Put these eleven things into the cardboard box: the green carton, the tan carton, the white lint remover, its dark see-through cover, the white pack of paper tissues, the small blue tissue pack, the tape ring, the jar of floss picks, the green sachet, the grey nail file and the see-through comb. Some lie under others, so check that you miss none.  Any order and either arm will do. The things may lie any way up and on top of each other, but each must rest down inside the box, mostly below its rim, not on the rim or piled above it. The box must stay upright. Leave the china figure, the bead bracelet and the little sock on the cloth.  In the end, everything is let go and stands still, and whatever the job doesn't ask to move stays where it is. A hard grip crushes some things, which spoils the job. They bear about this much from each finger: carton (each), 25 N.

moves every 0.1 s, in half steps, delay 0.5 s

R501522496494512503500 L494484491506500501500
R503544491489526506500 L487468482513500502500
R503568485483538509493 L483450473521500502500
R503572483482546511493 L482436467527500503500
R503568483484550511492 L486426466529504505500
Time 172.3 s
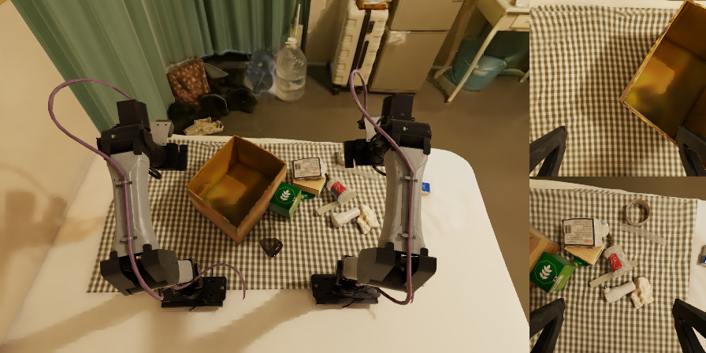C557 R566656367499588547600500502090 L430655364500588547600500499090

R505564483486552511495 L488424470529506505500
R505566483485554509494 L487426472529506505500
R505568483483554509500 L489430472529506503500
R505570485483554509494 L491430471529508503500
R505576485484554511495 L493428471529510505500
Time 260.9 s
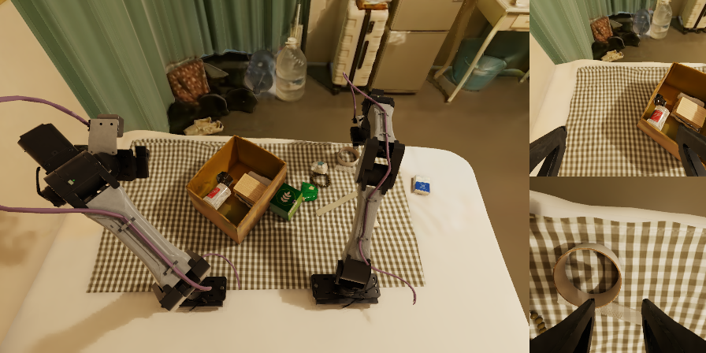C557 R590715424505599514600495500038 L418625347496559581600505502090

R501490496
R499494496
R497498496
R496500499
R494500501
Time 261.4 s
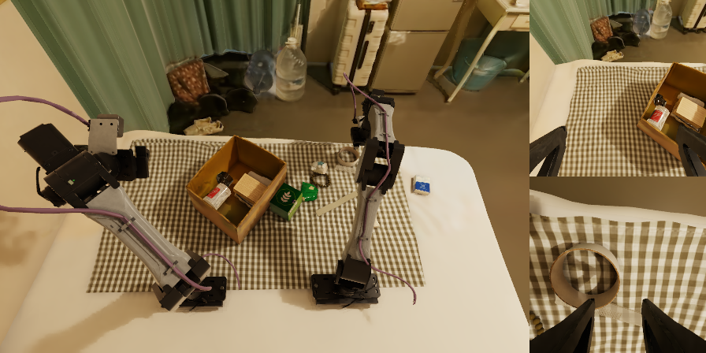C557 R590714424505599514600495500038 L418625347496559581600505502090

R496502503
hold
hold
hold
hold
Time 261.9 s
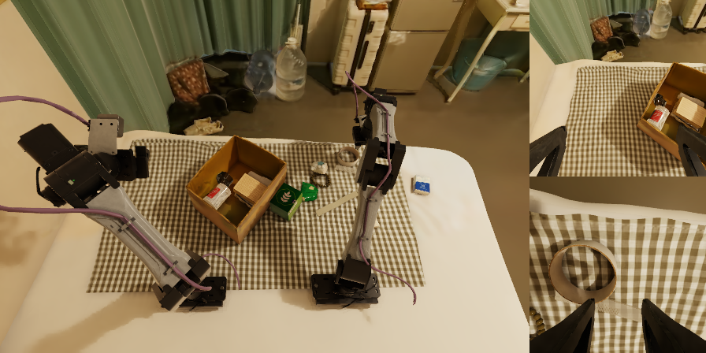C557 R591714423504599513600496499038 L418625347496559581600505502090

R498520502494502501500
R499540504489502504500
R499554504488502502500
R499558496490502502500
R498544490494502501500
R501526496
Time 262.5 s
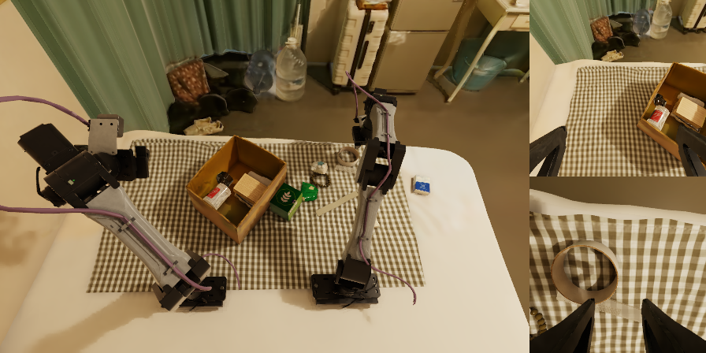C557 R591714423504599513600496500038 L418625347496559581600505502090

R503518504
R504512509
R501516508
R503518504
R502522502
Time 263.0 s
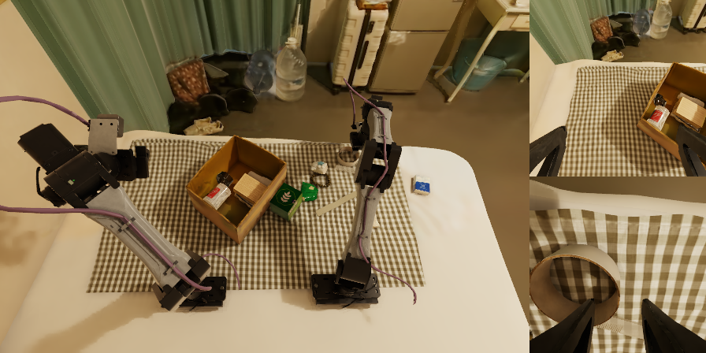C557 R590725423502600506600498500038 L418625347496559581600505502090

R502522502
R500522502
R500522498
R499520496
R501514496498502500495
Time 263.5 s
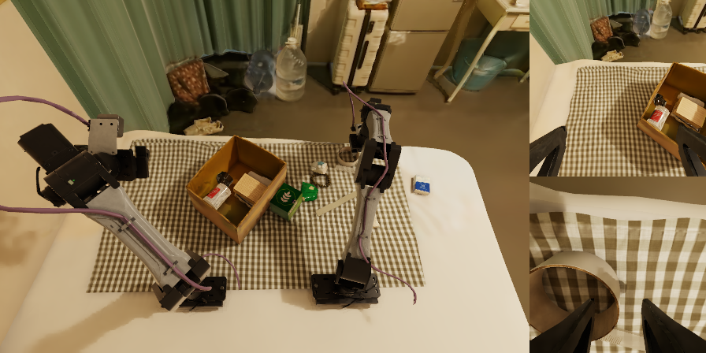C557 R591727424502600508600498500038 L418625347496559581600505502090

R502512498498502500495
R500510498498502500494
R500510498498502500494
R500504498500502500494
R502500500500502500494
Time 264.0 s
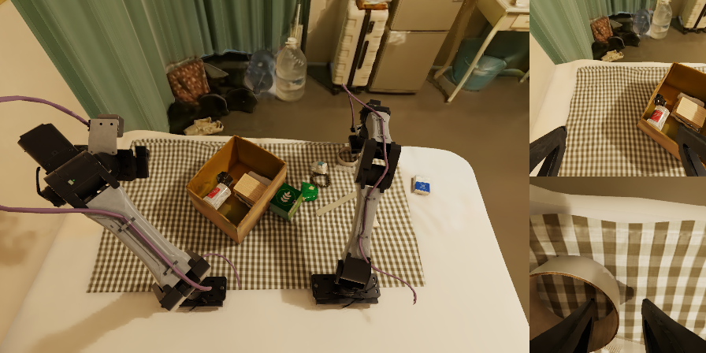C557 R591729425503600509600497500036 L418625347496559581600505502090

R500498498500500500494
R500494500500500500494
R500494502500500500494
R500494500500500500494
R500494500500500500494
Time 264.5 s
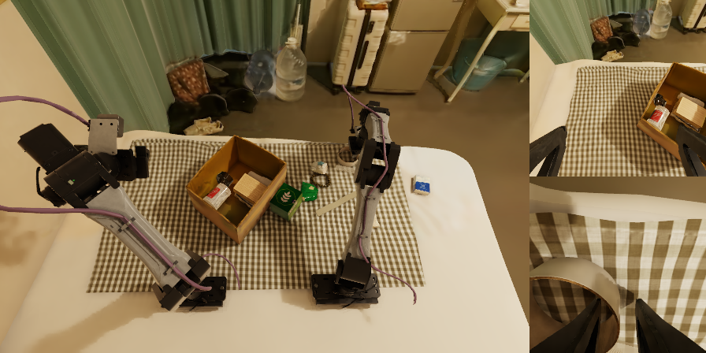C557 R591731424502600508600498499026 L418625347496559581600505502090

R500494500500500500494
R500496500500500500494
R500496502502500500495
R500496502502500500495
R500496502502500500495
